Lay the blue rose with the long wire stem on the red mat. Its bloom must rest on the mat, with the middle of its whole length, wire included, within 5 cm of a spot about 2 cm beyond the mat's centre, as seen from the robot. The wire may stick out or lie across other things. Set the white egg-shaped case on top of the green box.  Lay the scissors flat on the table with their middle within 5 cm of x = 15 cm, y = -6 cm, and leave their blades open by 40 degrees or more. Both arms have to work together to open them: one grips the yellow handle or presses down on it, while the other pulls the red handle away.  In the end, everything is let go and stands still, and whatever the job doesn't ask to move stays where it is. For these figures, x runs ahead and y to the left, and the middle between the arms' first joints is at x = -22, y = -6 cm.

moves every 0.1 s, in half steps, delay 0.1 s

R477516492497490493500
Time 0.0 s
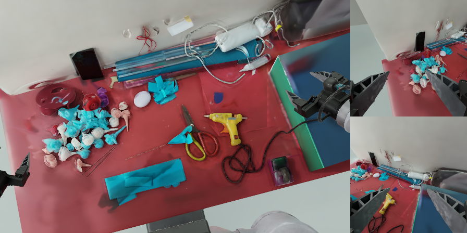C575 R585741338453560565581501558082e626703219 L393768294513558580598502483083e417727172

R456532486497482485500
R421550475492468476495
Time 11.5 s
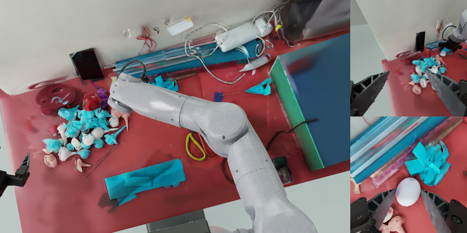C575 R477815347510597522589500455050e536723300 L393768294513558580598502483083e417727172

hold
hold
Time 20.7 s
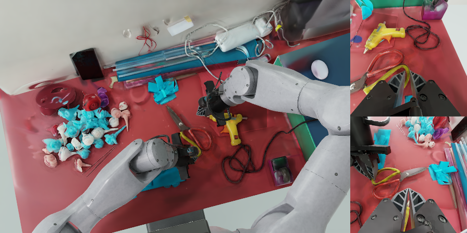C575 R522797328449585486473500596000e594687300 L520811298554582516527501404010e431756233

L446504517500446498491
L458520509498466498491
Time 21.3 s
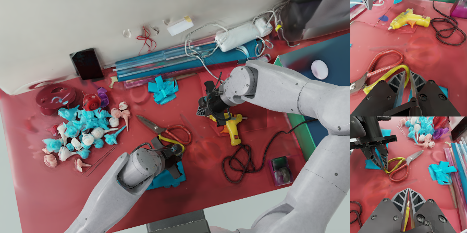C575 R522797328449585486473500596000e594687300 L510816301548582531554500416010e432759219

L499504504
L499500504
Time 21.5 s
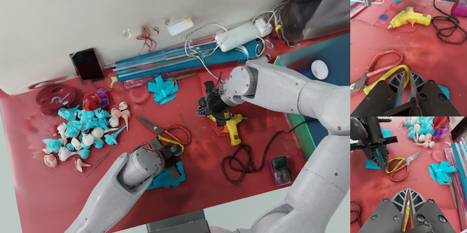C575 R522797328449585486473500596000e594687300 L509817301548582531554500416010e432759219

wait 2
R482518485
R467536470
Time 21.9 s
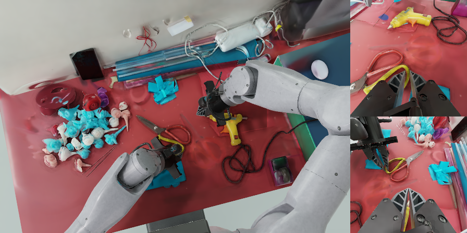C575 R522797328449585486474499596000e594688300 L509817301548582531554500416010e433759219

R449558448
R440568440
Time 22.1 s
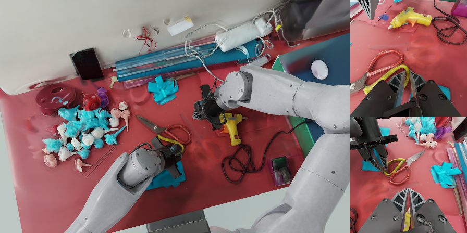C575 R518802326448585487474499597000e592690301 L509817301548582531554500416010e433759219

R447566446
R461560458
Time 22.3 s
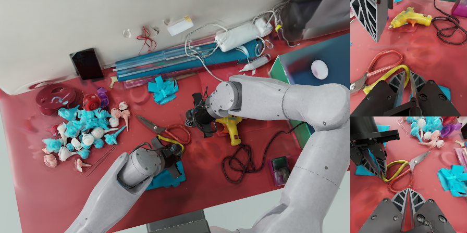C575 R512808321448585487474499596000e588694303 L509817301548582531554500416010e433759219

R477544480
R488530488
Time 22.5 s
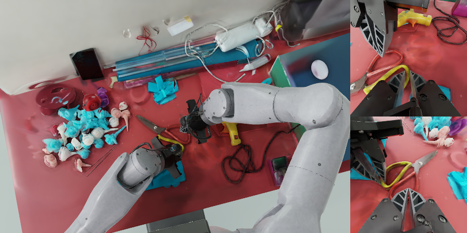C575 R509813317449585486473499596000e585697305 L509817301548582531554500416010e433759219

R492514519
R492504541
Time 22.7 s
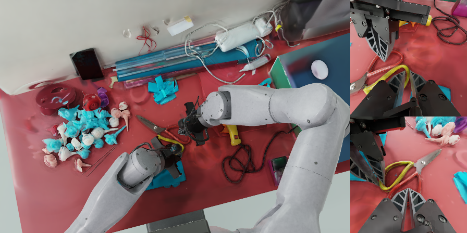C575 R508816317449585486473500596000e583699305 L509817301548582531554500416010e433759219

R490500557
R488500555
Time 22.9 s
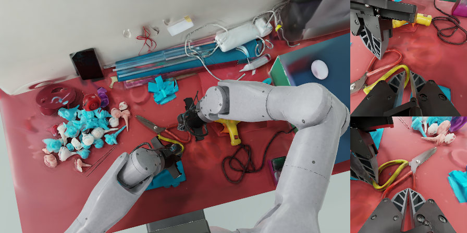C575 R507816322449585485473500596000e581700306 L509817301548582531554500416010e433759219

R482502552
R476502551
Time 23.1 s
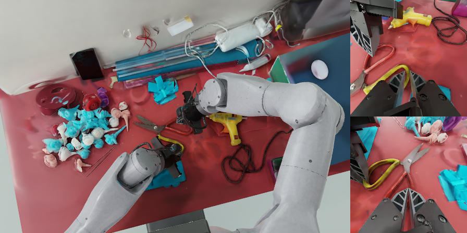C575 R506816327449585486473500596000e578702307 L509817301548582531554500416010e433759219

R472500542
R471500535
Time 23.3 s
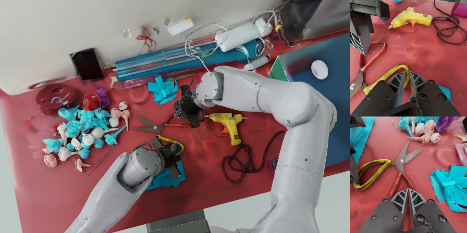C575 R504816332449585486473500596000e575703307 L509817301548582531554500416010e433759219

R480500519
R491502506
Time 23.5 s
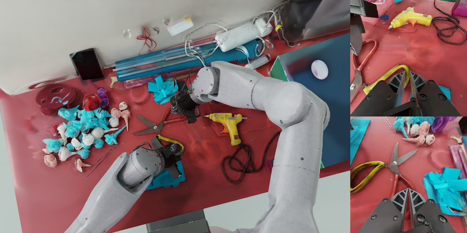C575 R501816335449585486473500596000e572704308 L509817301548582531554500416010e433759219

hold
hold
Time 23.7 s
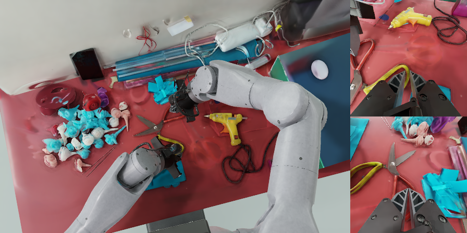C575 R500816336449585486473500596000e571705308 L509817301548582531554500416010e433759219

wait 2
R513478496 L500500500500500500514
R524458492 L500500500500500500513
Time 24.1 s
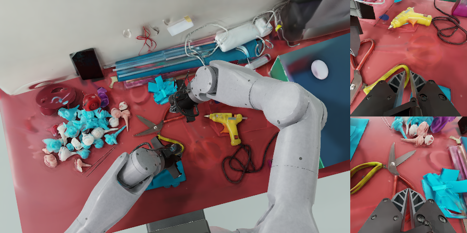C575 R500816335449585485473500596000e572704308 L509817301548582531554500416010e433759219

R551436499 L496484497500500500511
R569426502 L491466492
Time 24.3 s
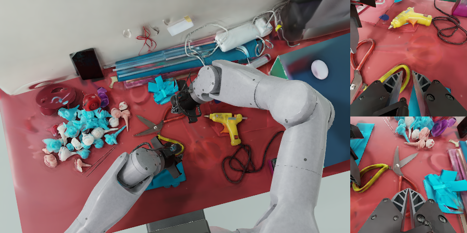C575 R503811334449584485473501596000e576700307 L509816301548582531554500416021e432759219

R576428506 L477450490
R572434505 L464446487
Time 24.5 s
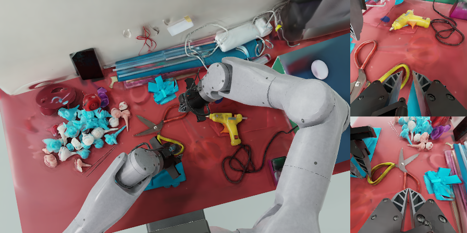C575 R510804333449584485472501596000e582695306 L508812300548582531554500416022e431758218

R558450505 L446438482
R544464506 L437430476
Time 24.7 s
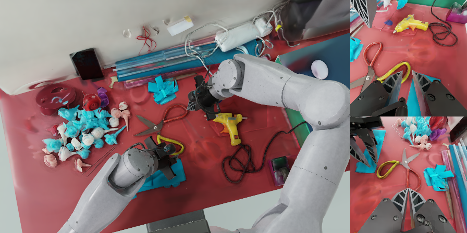C575 R516798333449585485473500596000e588690303 L504807299548582531554500416022e427756217

R522482502 L446442482
R510492502 L460458487
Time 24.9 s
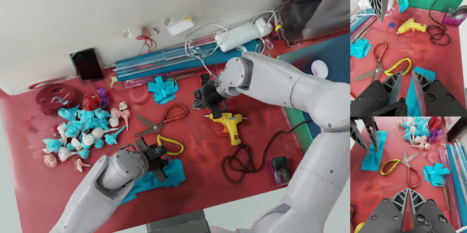C575 R519795334449585485473500596000e591688302 L498800297548582531554500416022e422753215

L479478490
L493492495
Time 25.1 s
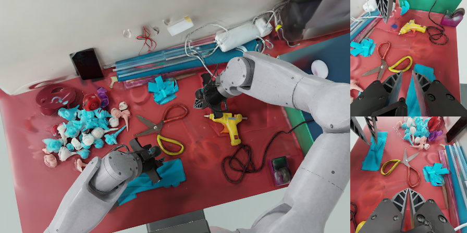C575 R520795334448584486473500596000e591688301 L494797296548582531554500416022e419751214

L501500496
L503500496
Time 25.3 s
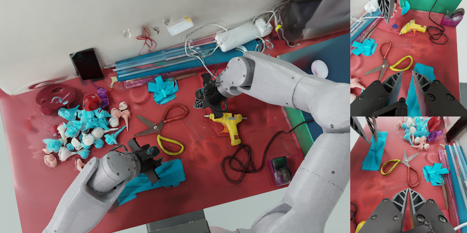C575 R520795334448584486473500596000e591688301 L494796296547582532555501416022e418750213

L503500496
L503500496
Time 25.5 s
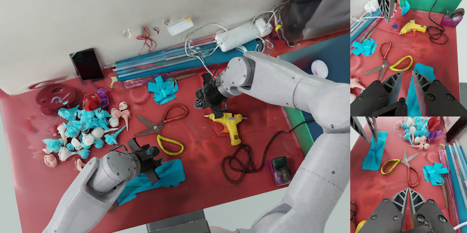C575 R520795334449585486473500596000e592688301 L494796296548582532555501416022e418750213

L503500496
hold
hold
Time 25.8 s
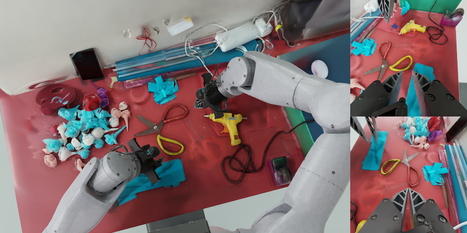C575 R520795334449585486473500596000e592688301 L494796296548582531554500416022e418751213

hold
hold
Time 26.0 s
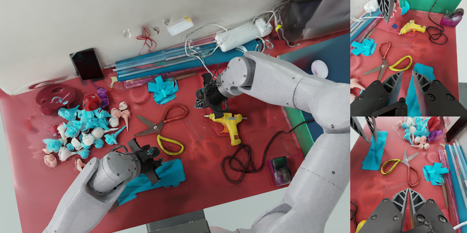C575 R520795334449585486473500596000e592688301 L494796296548582531554500416022e418751213

hold
hold
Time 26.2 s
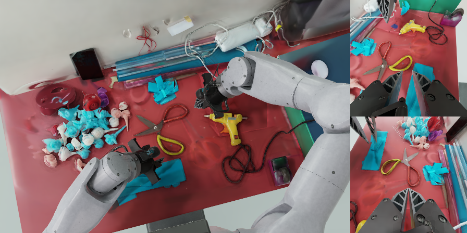C575 R520795334449585486473500596000e592688301 L494796296548582531554500416022e418751213

hold
hold
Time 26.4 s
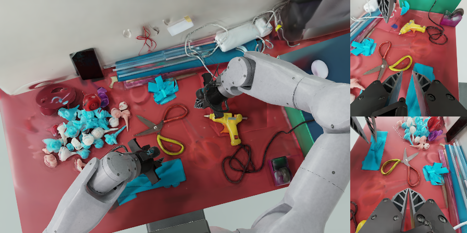C575 R520795334449585486473500596000e592688301 L494796296548582531554500416022e418751213

hold
hold
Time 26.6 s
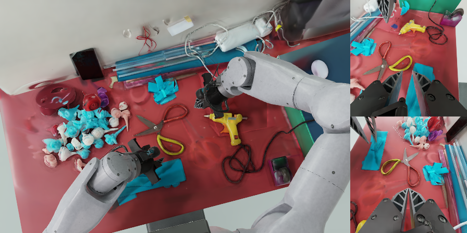C575 R520795334449585486473500596000e592688301 L494796296548582531554500416022e418751213

hold
hold
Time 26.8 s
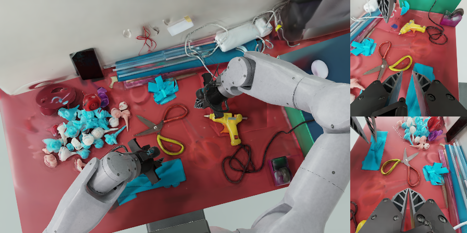C575 R520795334449585486473500596000e592688301 L494796296548582531554500416022e418751213

done
